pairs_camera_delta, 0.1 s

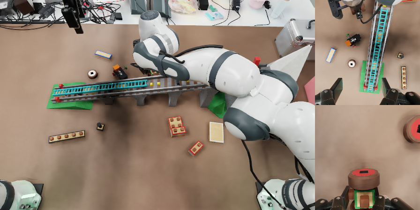R -27 -164 979, 0 46 89, 93 -33 17, 43. L -254 -269 617, -2 45 90, 11 89 -44, 70. Camera 847, 3 -45 -89

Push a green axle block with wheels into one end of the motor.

R: position x=+17 y=-21 z=-32 rotation rx=+0.8 ry=-0.1 rz=+0.2 grip=-40 | L: position x=+15 y=+14 z=+74 rotation rx=+0.7 ry=-11.3 rz=-22.3 grip=+1
